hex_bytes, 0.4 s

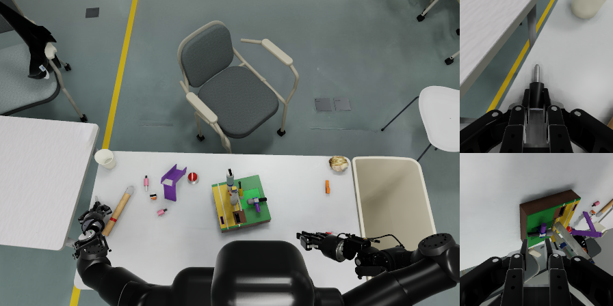R 255 1170 198, -57 72 40, -82 -49 -28, 24. L -574 1354 351, -26 70 66, 93 0 36, 19. Camera 1372, 0 91 41, 100 0 0

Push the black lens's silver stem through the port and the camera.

800800800800800800BAD8047FF7FC8038057F7FFF
